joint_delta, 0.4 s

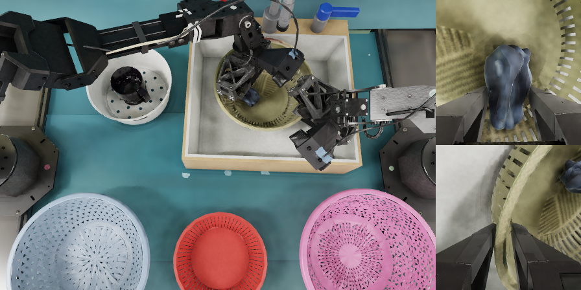R joints -13 -13 51 -24 30 -46, 115 -176 81, 30 34 -89, 55 70 45, 12. L joints 25 46 -34 -15 76 62, 185 -63 49, -21 -14 -97, -82 57 10, 32. Camera -129 3 677, 28 0 -96, 0 -100 0

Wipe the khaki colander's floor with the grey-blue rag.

R501500500500500499488 L499505505492498501468
